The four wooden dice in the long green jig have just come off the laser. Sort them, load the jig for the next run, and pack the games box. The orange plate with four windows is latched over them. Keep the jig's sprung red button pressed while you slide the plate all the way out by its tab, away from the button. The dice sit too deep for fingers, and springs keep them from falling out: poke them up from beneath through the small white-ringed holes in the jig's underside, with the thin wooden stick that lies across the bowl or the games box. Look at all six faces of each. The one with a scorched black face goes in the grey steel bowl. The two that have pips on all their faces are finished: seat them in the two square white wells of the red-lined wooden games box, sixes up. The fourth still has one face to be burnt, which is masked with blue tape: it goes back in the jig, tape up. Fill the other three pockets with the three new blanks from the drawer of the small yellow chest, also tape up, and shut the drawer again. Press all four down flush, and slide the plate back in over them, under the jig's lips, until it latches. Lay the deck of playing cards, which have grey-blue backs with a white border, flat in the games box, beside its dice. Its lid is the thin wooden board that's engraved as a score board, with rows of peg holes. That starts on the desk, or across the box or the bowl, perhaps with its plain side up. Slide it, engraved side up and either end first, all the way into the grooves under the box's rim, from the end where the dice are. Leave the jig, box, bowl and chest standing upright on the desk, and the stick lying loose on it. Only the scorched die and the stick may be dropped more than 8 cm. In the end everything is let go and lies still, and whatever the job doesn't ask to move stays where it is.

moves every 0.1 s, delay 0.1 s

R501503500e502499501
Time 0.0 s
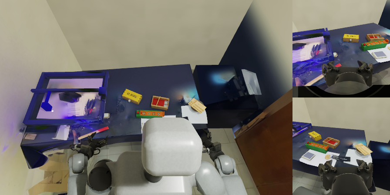C560 R585788348474556579595499532090e606724198 L423793344520559579597501475090e425748200

R504510498497498500500e509498505
R508521496494496500500e519495511
R515528496492494499500e529492517
R520536495490493499500e537488524
R526540496489492498500e544486532
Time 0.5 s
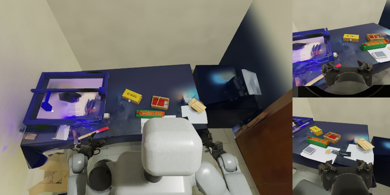C560 R589797347470562572593502537090e614722204 L423793344520559579597501475090e425748200

R532542497487491497500e548484540
R537540501486491497500e550482549
R542537508486490497500e550481558
R544533515486490496500e547481567
R546526525487491495500e543481574
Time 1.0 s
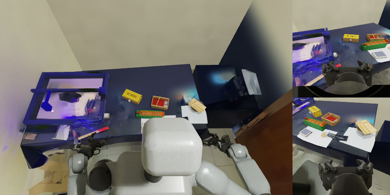C560 R606816347464578552587508549090e634715226 L423793344520559579597501475090e425748200

R542518535488491495500e536481581
R538511545490491495500e528482586
R530504555491491496500e520484589
R521499562493491496500e511486591
R511494570495492496500e502488589
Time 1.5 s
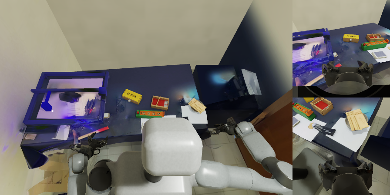C560 R623823367463588531580513558090e647706265 L423793344520559579597501475090e425748200

R498492571496492498500e493491587
R489488571497492498500e486493582
R480485571498493499500e481495575
R472485566499494500500e477497567
R469486559500494500500e475499558
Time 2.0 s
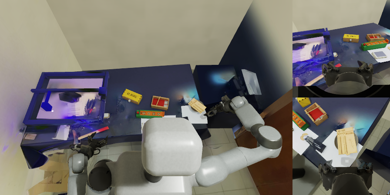C560 R619817399462590522574515566090e641702302 L423793344520559579597501475090e425748200

R468487550500495500500e476500548
R470489540500496501500e479501538
R476492529500497501500e483501527
R486496517e489500516
R494499507e495500507
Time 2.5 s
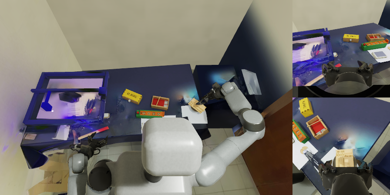C560 R606812419460589519569516570090e631702321 L423793344520559579597501475090e425748200

R498500502
R500501500
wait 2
R500510500
R499519500
R498526500
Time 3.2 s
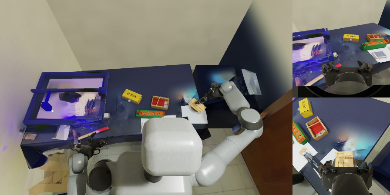C560 R605813420460589519569516571090e629703323 L423793344520559579597501475090e425748200

R498526500
R498523500
R499520500
R499515501
R499512500
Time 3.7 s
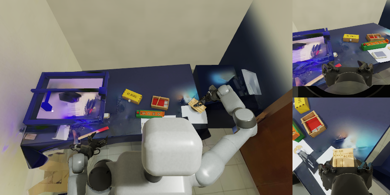C560 R604824420460590519569516571090e627708326 L423793344520559579597501475090e425748200

R497506499
R495504495
R494502494
R494501493
R496502495501500498500
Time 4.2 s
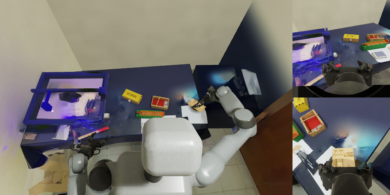C560 R602826419460589519569516571090e627709326 L423793344520559579597501475090e425748200

R500501499504500497500
R501501499504500497500
R501502498504500496500
R500501499504500496500
R499501499503500497500
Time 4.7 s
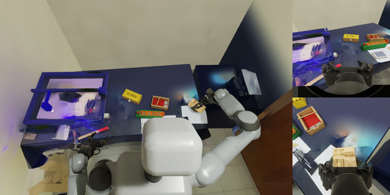C560 R602828418465590525570508571090e630708322 L423793344520559579597501475090e425748200

R500501499503500496500
R500501500504500496500
R500500500502500498481
R503500501501500500481
R503499502500500500485
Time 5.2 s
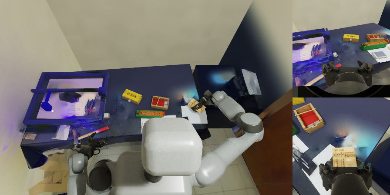C560 R602828419469591529570501571086e632707320 L423793344520559579597501475090e425748200

R502500501500500500485
R500495500500500500485
R499489500
R499485500
R500484500
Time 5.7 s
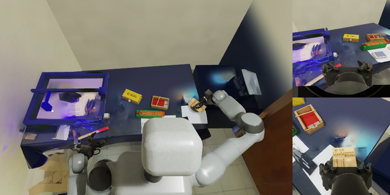C560 R602826419469591529570501571086e632706319 L423793344520559579597501475090e425748200

R501490500
R501496501
hold
hold
R500489500
R500478500
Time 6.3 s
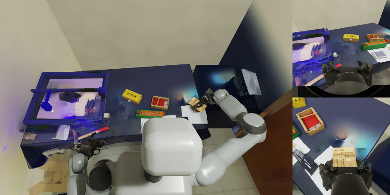C560 R602823418469591529570501571086e633705318 L423793344520559579597501475090e425748200

R482479501501493500490
R466486501501486500490
R447504500500481500490
R440516501500478500490
R436525498499477500490
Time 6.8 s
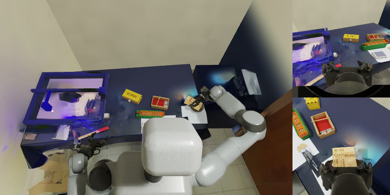C560 R588818418464590524555500584086e631703321 L423793344520559579597501475090e425748200

R438527497499477499490
R449531498500481499490
R459535498500486500490
R480535497499493500490
R493533498
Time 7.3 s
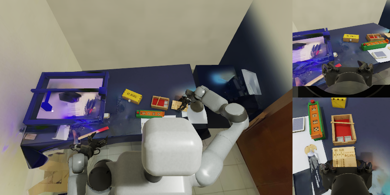C560 R564832416459590512526500597086e618709335 L423793344520559579597501475090e425748200

R500524499
R500518499
R499508500500500500514
R499503500
R499503499
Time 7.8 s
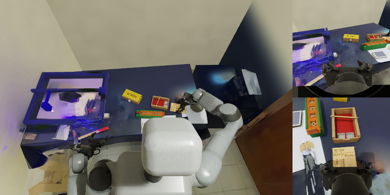C560 R563840416459590511525500597087e614714338 L423793344520559579597501475090e425748200

R500502499
R500502499
R500502498
R500502498
R500502498
R500502498
R500502498
R500502498
R500502498
R500502499
R500502499
R500502499
R500502499
R500502499
R500502499
R500502498
R500502498
R500496498 L514505512498508503460
R500491498 L528510523496517506460
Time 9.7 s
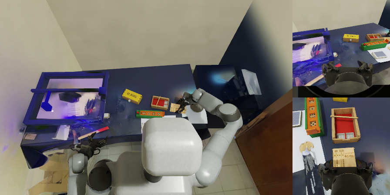C560 R563840416459590511525500597090e615713337 L424793345521559578596501474085e421748203

R500479500 L540513534495524507460
R501469504 L545516537494527508460e417496583
R493465501501511500500 L547517540494528509460e418485602
R485465495501522500500 L546519539493529510464
R474471487501528502500 L545520540493529511480
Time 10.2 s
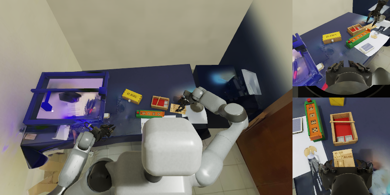C560 R562831415462591514536501593090e619708334 L445800362542571557575508434013e388748237

R472476486502530502500 L543519542494528511494
R471482482501530502460 L545520543493529511500e511511612
R470484482500530502460e505501493 L548520548493531512500e530517615
R469485482500531502460e497498504 L552519552493533512500e546514618
R470484483500530500465 L552518553493533512500e558504615
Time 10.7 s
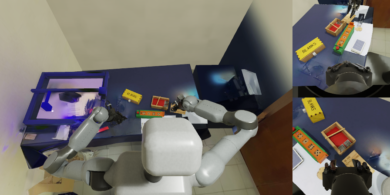C560 R551822407476591534582500558055e627709326 L467810381550583524533507406000e383749287

R468483483500530501477 L541518546494526510500
R466484484501530501488 L530522537494521509500
R468490484500527501500e473508527 L515524522496511506500
R468494485500525501500e469509529 L505524511499503503500
R478505492500516500500 L495517502e499495504
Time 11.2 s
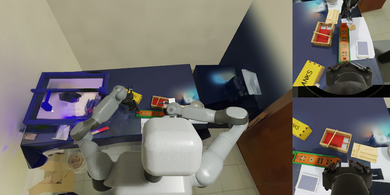C560 R541817399498591542600500505026e619712334 L484819399543590498495501400000e406749325

R483515495500506501500 L500507498e497491504
R496512500 L498500501
R500504501 L498500501
R499499503
R499498503
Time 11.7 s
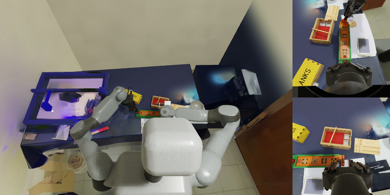C560 R536820397502591542600500495026e613716339 L483822399542591498495500400000e406748326

R500498503
R500498503
R500498503
R500498503
R500498503
R500498503
R500498502
R500498502
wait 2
R499506502 L500505501500499500500
R499513502 L500510501
R500518500 L501512499
R500519498 L501511497
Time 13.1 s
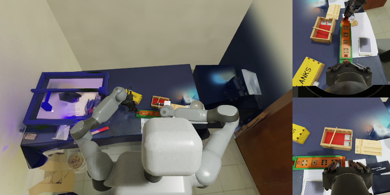C560 R535823398502590543600501495026e612717339 L483824400542591499496501400000e406748326

R500511498500500500474 L501510498
R500505498500500500474 L501511498e500498502
R500501499500500500483 L501509498e500497502
R500501499499500500495 L498506498
R500501499499500500495 L498506497
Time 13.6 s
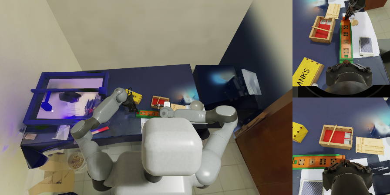C560 R535826398502590543600501494006e611718339 L484826400543590499496501400000e406748327

R500501499500500500495 L498506497
R508501498 L498506497
R516501497 L498506497
R531500496 L498506497
R542500495 L498506497
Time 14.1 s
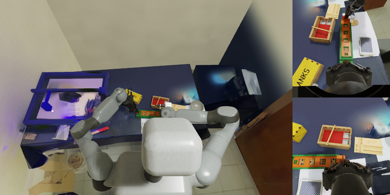C560 R539826398501590543600501495006e614718337 L484826400543590499496501400000e406748327

R550500494 L498506497
R553500494 L498506497
R554500493 L498506497
R554500493 L498506497e498495502
R553500493 L498506497e498494502
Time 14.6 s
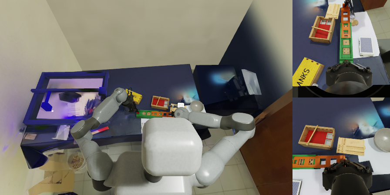C560 R561826397501590543600501496006e628713324 L484826400543590499496501400000e406747327

R553500493 L497506497
R550500494 L497506497
R548500495 L497506497
R530500497 L497506497
R514500499 L497506497
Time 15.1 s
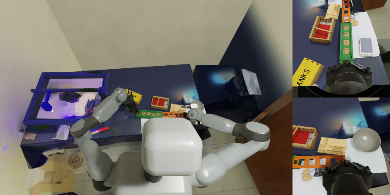C560 R583827395501591542600501495006e638710310 L484826400543590499496501400000e405746327

L497506497
L497506497
L497506497
L497506497
L497506497
L497506497
L497506497
L497506497
L497506497
L497506497
L497506497
R499489502 L497500497
R498478505 L497493497
R488481529501499500495 L497486497
R479491550501498500495 L499481499
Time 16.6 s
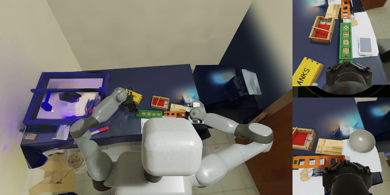C560 R585823396502591542600500494006e638708310 L483824399542591498496500400000e405745327

R471499563501496500495 L501479500
R468502567501496500495 L502478500
R469504567500496500495 L502486500
R468505567500496500495 L502494500
R468504567501497500495 Le497492503
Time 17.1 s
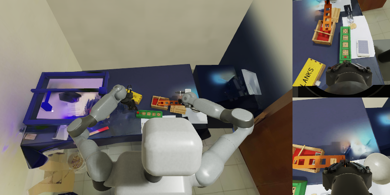C560 R572823426500591542600500500006e622710330 L483817399542591498496500400000e403742328

R467505566501497500495e442503548 Le497491503
R469511559500497500495e440505542
R475515554500497499495
R484525531
R492534509
